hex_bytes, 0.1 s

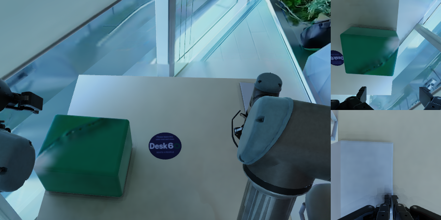R 302 953 676, 0 100 0, -100 0 2, 7. L -341 551 490, -2 88 48, -100 -2 -1, 88. Camera 975, 0 75 66, 100 0 0

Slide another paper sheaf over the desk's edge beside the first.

8007D6801800800800FFF800800800800800800000
